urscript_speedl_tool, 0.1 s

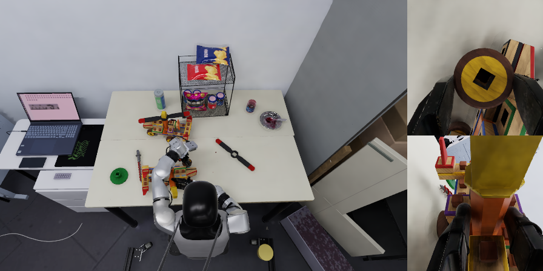R -133 1074 386, -98 -8 18, 15 -92 37, 28. L -74 1082 504, 27 96 -8, 57 -22 -80, 51. Camera 1169, 1 85 53, 100 -2 0

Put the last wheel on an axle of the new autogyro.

speedl(in_tool([0.000, 0.000, 0.000, 0.00, 0.00, 0.00]), a=5) # right
rq_move(255) # right
speedl(in_tool([0.003, 0.008, 0.005, 0.00, 0.00, 0.00]), a=5) # left
rq_move(222) # left
